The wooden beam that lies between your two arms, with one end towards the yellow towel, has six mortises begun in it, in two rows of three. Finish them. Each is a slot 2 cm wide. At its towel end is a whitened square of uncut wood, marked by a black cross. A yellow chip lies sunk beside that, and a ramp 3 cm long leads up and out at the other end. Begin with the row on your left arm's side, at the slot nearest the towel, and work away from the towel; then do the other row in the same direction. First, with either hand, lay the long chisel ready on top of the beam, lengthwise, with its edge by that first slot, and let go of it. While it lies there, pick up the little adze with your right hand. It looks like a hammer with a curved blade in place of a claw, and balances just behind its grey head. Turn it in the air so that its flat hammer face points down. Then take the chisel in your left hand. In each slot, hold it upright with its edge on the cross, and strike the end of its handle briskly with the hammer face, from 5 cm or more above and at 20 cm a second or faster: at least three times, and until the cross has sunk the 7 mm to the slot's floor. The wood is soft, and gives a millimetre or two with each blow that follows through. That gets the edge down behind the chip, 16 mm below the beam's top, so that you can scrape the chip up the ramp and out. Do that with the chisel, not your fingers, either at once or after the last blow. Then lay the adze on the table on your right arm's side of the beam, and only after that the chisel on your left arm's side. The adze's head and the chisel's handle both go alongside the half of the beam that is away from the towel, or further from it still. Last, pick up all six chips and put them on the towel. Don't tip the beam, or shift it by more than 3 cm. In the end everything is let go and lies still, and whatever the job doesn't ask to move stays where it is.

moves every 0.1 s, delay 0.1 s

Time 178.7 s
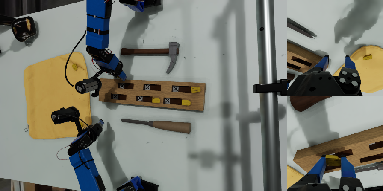C568 R411658266488594467411504545025 L395658228485594532588498547038

R462498503493515504490 L531497508500513499500
R462500502493514504490 L532497508499513499500
R462501501493513504490 L531498509499513499500
R461500500493512505490 L530498511500513500500
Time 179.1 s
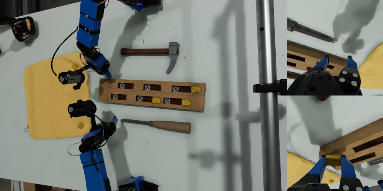C568 R399660267479591464420505559025 L407657231492594533595498530041

R461500499494512505490 L529500512499513499500
R461501499494511505490 L529500514499513499500
R461502498494510506490 L529501514499512499500
R461501498494510506490 L528501515500511499500
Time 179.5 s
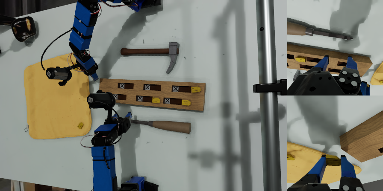C568 R382662267467586462431505572025 L422657237500595532600497507041

R476498499496506504490 L515501508500506500500
R479498500496505504490 L513500507500504500500
R475498498495505505490 L517500510500506499500
R474498500496506505490 L518501509500506500500
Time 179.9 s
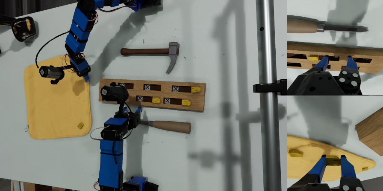C568 R373664266460583461436506577025 L430658241504595532600497497041

R484496500497503503490 L509500505
R487497500498503503490 L507499504500502500500
R485497500498503503490 L509500505499503500500
R485497501498503503490 L509500504
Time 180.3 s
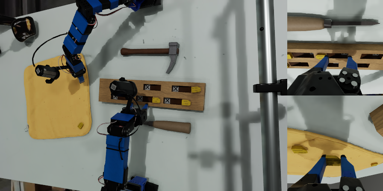C568 R367665265456581460439506579025 L434659244506595531600497492041

R487496501498503503490 L506499503500502500500
R489496501498502502490 L506499503
R489496501498502503490 L506500503500502500500
R489496501498502503490 L506500503
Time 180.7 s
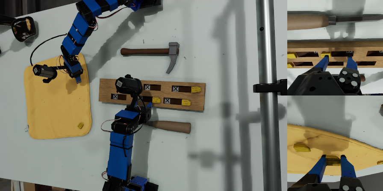C568 R364665265454579460441506580025 L437659245507595531599497488041

R489496501498502502490 L506500503500501500500
R492495501498502502490 L503500502
R494494501
R496494502
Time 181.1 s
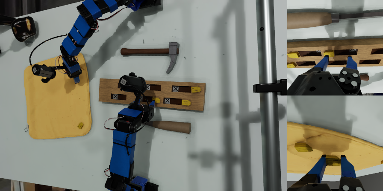C568 R362666265453579460441506581025 L439659246507595531599497487041

R496494502
R496494501
R496495501
R497496501
R498497500
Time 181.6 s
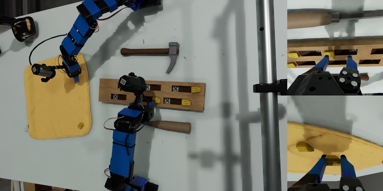C568 R362666266453579460442506581025 L439659246507595531599497487041

R498497500
hold
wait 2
R500506500 L510505502499504500500
R500511500 L518508504498507500500
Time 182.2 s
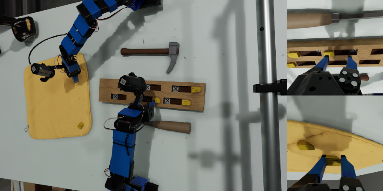C568 R361665265451577459442506581025 L440660246507595530599497486041

R501510500 L514506502499505500500
R502509501502499498514 L508506502500503500500
R501505501501499499513 L506511502499502500500
R501503501501500500511 L505509501
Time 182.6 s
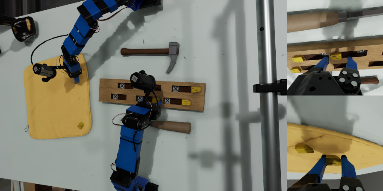C568 R361667265451577459442506581035 L444664246508597524598497481041

R501502501 L502505503500501500500
R501503501 L502506503
L502508501
L499504501500500500482
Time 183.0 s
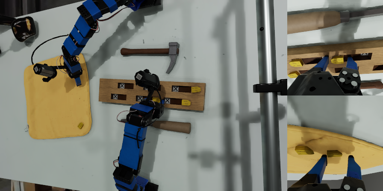C568 R361668265451577459442506581037 L445667247508597525598497481041

L496500502500499500482
L493500502500498500489
L496502501500499500500
L498502500500499500474
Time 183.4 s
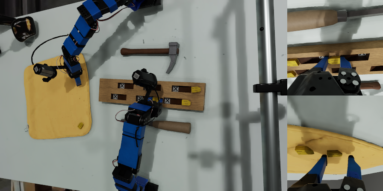C568 R361668266451577459442506581037 L443667247508596525598497483026

L499501500500500500474
L498501500500500500475
L498501500500500500475
L499501500500500500475
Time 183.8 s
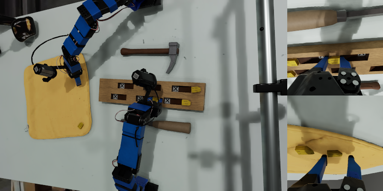C568 R361668266451577460442506581037 L443667247507596526599497483025

hold
hold
hold
hold
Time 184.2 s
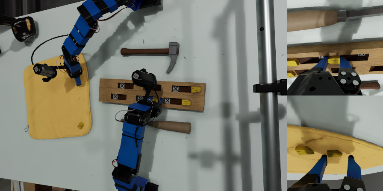C568 R361668266451577460442506581037 L443667247508596526599497483025

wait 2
R505488501501499499500 L496488499502498500490
R511476501 L492475498505497499490
R521477501500496500500 L479476498507493499490
R531489503501494499500 L469486496505489499490
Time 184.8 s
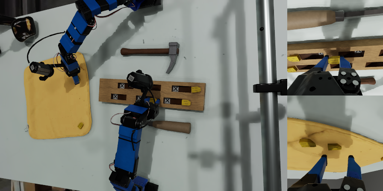C568 R364662268453579460441506581037 L439660246507595530599497488025

R537495503502492498500 L466494494503487500490
R537494502501492499500 L467492495504487500490
R536495502501491499500 L467493495504487500490
R536495503502491499500 L466493495505487500490
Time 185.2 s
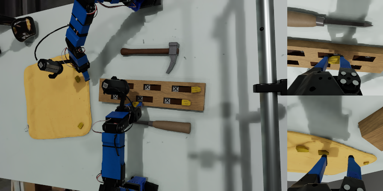C568 R379660269460581458433505574037 L424659244501595533600497506025

R536495503502490499500 L466493495505487501490
R536495502501490499500 L466494495504486501490
R536495502501489500505 L466495495504486501490
R536495501501488500505 L465496495505486501490
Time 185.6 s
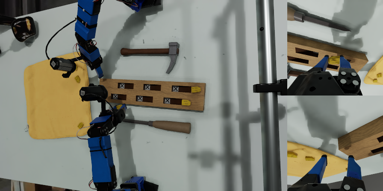C568 R394658271468584456424505565038 L410659241494593535596497526025

R536495500501487500500 L465497495505487502490
R536496500502486499500 L466497494505487502490
R537498500502485499500 L466499494505487502490
R537498499502484499500 L466501494504487502490
